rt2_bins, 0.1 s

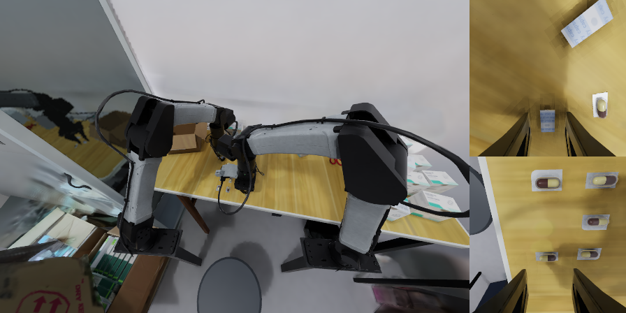R 196 -17 48, -1 -1 -100, 99 -13 -1, 42. L 375 106 18, -1 0 -100, -85 -52 0, 33. Camera -83 -11 553, 65 7 -76, 7 -100 -4

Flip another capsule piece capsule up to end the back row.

0 128 128 128 128 128 128 146 128 128 128 128 128 128 166
